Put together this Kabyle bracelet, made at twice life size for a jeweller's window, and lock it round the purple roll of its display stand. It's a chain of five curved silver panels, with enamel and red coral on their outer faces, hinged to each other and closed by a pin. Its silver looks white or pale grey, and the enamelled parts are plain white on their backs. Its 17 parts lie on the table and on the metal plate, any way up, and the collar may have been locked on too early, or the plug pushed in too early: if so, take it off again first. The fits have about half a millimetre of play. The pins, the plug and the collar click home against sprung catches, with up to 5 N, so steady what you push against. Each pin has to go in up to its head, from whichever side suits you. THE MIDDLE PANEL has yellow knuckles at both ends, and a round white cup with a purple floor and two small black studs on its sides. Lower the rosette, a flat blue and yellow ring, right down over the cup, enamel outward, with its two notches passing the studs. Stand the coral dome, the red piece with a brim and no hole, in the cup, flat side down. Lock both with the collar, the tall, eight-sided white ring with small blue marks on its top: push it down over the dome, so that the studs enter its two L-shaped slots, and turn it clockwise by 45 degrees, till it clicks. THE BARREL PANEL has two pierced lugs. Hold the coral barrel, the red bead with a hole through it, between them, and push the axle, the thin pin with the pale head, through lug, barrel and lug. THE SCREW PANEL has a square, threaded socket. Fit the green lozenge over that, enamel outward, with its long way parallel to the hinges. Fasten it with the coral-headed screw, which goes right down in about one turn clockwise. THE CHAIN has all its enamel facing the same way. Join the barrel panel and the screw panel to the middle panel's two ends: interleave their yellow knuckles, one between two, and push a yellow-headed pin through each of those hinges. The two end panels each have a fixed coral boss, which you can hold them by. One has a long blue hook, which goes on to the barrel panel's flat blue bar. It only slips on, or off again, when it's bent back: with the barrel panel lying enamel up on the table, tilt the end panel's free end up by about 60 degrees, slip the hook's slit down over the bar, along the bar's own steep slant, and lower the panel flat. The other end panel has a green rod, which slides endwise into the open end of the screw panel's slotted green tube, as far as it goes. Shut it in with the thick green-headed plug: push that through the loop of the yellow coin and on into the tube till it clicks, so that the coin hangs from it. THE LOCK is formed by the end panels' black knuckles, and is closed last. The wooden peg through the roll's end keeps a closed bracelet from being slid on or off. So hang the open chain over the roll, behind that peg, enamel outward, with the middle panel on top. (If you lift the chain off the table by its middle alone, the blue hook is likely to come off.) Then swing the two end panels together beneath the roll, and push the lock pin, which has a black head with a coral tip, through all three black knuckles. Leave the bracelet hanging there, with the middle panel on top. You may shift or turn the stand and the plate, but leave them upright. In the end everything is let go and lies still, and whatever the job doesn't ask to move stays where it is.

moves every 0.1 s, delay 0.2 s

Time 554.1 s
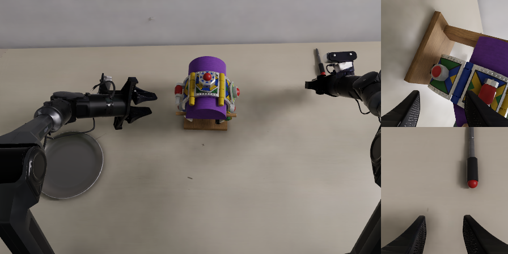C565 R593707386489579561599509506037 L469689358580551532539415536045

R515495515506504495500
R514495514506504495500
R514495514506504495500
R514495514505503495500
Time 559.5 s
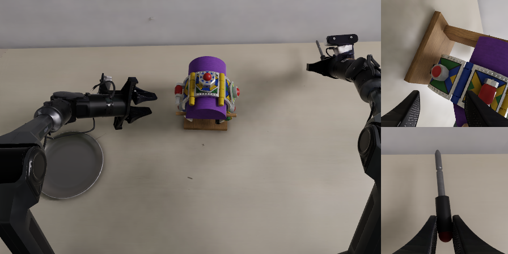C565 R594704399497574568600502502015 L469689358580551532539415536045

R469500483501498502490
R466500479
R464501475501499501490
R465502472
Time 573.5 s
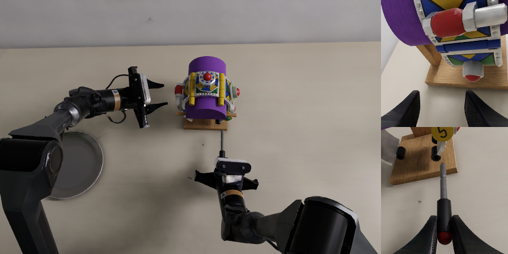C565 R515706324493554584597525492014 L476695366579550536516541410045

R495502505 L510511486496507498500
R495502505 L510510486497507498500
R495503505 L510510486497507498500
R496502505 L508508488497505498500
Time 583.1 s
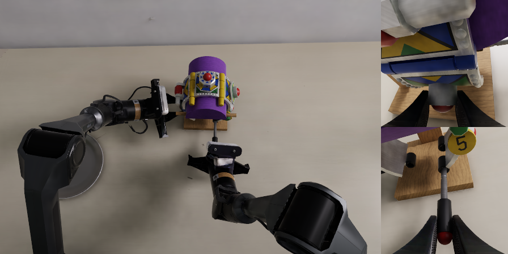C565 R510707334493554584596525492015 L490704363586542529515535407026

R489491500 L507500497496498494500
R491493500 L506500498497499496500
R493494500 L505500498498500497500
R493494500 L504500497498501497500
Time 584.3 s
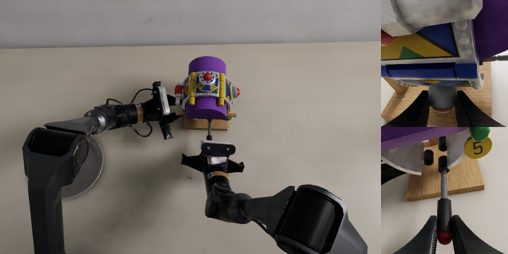C565 R507705334492554584597525493015 L492705362588536530520529406026

R499498501 L502499501500500498500
R497496502 L504499501500499495500
R495495502 L506499501499499493500
R494494502 L506498501499499492500
R494492502 L507498501499498491500
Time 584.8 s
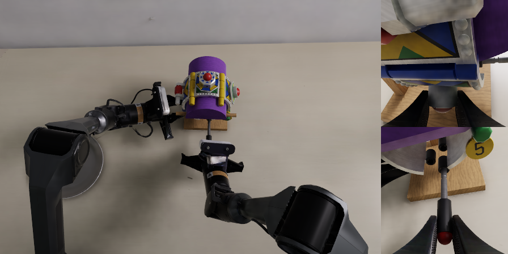C565 R506704334492554584597525493015 L493704362590533530521528406026

R494492502 L507497501499498491500
R494493502 L506498500499499493500
R495494502 L504499500498499496500
R495494502 L503499500
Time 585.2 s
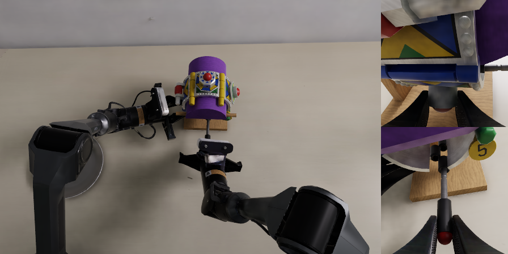C565 R505704334493555583597524492015 L494704362592525531525525406026

R496494502 L503499500
R497495502 L502499500
R497496502 L502499500
R498497502
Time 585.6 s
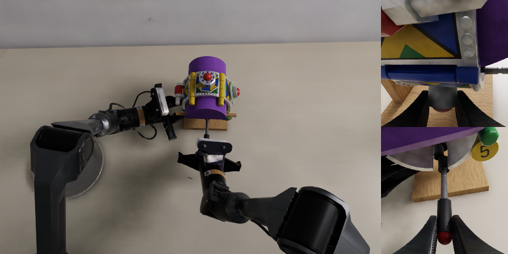C565 R505703334492555583597525493015 L495704362592524531525524406026

R498497502
R499497502
R499497502
R498497500
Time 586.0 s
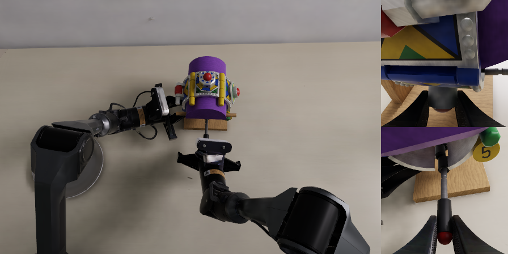C565 R504703334492555583597525493015 L495704362592524531526524406026

R498497499
R499497499
R499498499
hold
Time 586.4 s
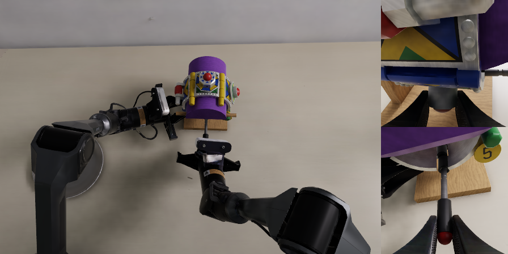C565 R504702334492554584597525493015 L495704362592524531526523406026

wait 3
R499498499 L499500500501500502500
R499497499 L498501500501500504500
R499497500 L498501500501500504500
R499498500 L498501500501500503500
R499498500
hold
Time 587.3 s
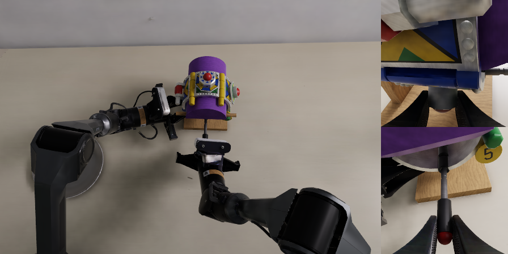C565 R504702334492554584597524493015 L495704362592525531525524406026

hold
hold
hold
hold
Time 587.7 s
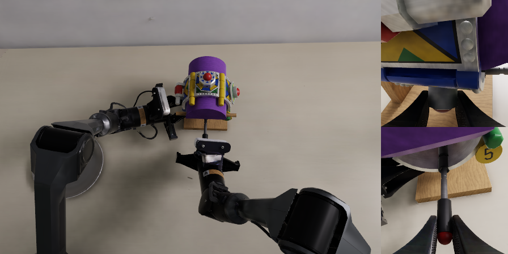C565 R504702334492554584597525493015 L495704362591526531525524406026

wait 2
R500499503
R501499506
R501499508
R501499511
R501500512
R501500513
R502500515
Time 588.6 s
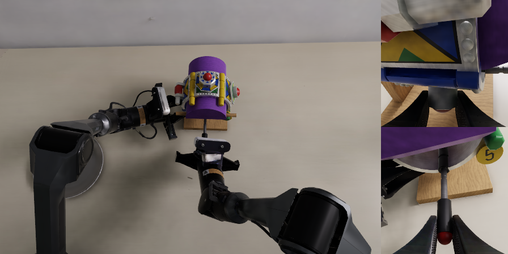C565 R503701335492554583596525493015 L495704363591526532525525406026

R503501517 L501501498
R500500500500500500490 L502501498
R500500500 L502502497
L503502496
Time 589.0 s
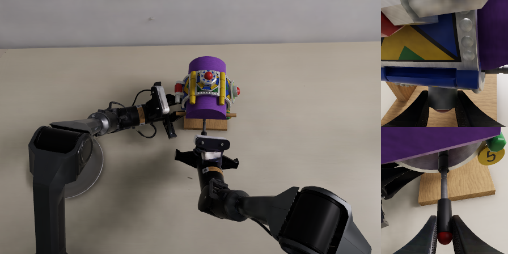C565 R503701336491555583596526493014 L494703364591526533527525407026

R501500502 L502501497
R501500502 L502501497
R502502502502500500490 L501500499
R502503502503500500490 L501499500
R502504502504501500490 L500499502500499500500
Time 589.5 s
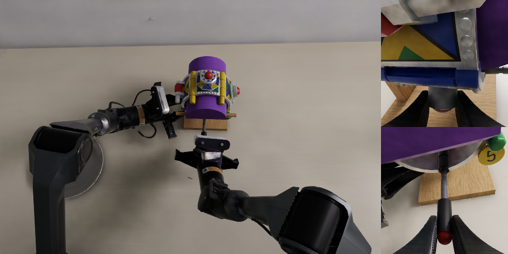C565 R503701336491555583596526493014 L494703363591526533526525407026

R503505501505500499490 L500498503
R503504502504500505490 L500499502
R503502503503500512490 L500499501
R503501505502500504490 L501499500
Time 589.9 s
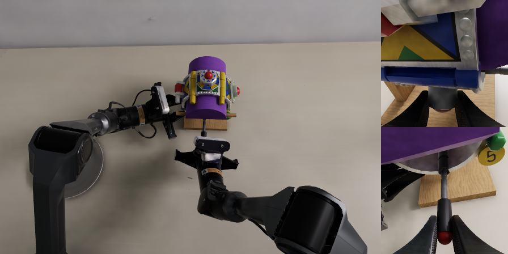C565 R503702336491551585596528493014 L494703363591526532526524407026

R504501506501500492490 L501500500501500500500
R504501507501501483490 L501500499
R504500507500501480490 L502500498
R503500506501501492490
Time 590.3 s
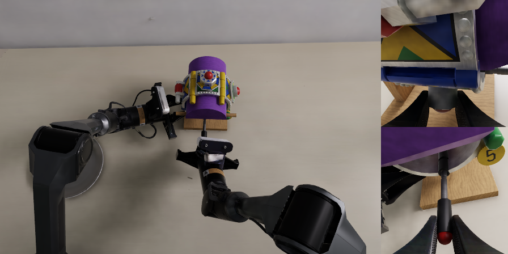C565 R503702337491551586596527494014 L495704363591526532526524406026

R503499505501501505490
R502499505502501515490
R503499506502500519490
R502499506501500507490
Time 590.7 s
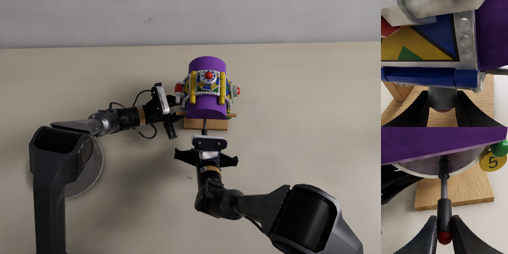C565 R503702338493551586596526493014 L495704363591526532526524407026

R502499506500500495490
R503499506500500485490
R503500506500501481490
R502500504500501493490
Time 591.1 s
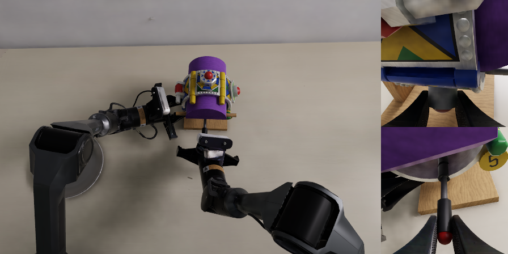C565 R503702339492550586596527493014 L495704363591526533527524407026

R502499503501501505490
R502499503501501509490
R502500503501500506490
R502499502
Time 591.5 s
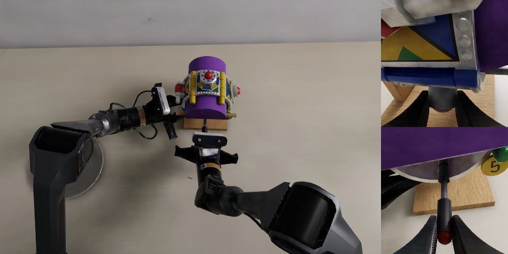C565 R503702340494551586597524493014 L495704363591526533527524407026

R502499502
R503499502
R503499502
R502499502
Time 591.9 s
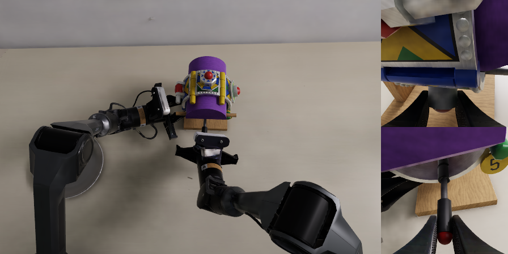C565 R503702340493550586596526493015 L495704363591526533527524407026

R501499501
R501499501
R501499501
hold
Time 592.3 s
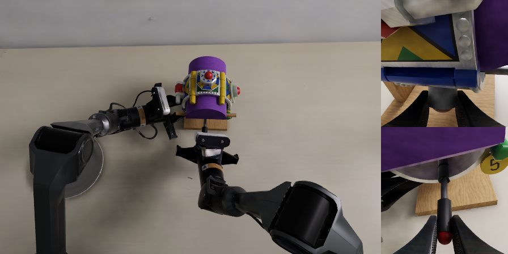C565 R503702340492550586596526494015 L495704363591526533527524407026

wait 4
R504503504499501499490 L498498502500500500490
R508506507499502499490 L497497504500499500490
R507505508499502506490 L497497504
R506504508500502512490 L497497504
R507504509500503504490 L498498502
